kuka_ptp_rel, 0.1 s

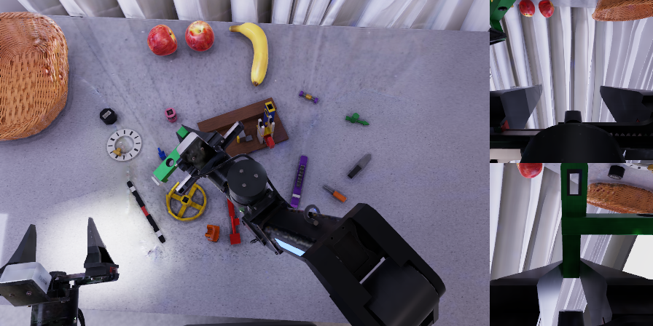R joints 38 125 57 64 -4 -18, 431 103 176, 74 67 -8, -66 70 -27, 16. L joints 2 1 0 -1 -3 -1, 243 271 248, 100 9 -2, -9 100 0, 84. Camera 156 -5 766, 34 -1 -94, -3 -100 0

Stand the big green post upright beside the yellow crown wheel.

R: PTP_REL {A1 0.55, A2 3.74, A3 1.73, A4 1.61, A5 0.54, A6 -0.25}
R: GRIP(0.0)
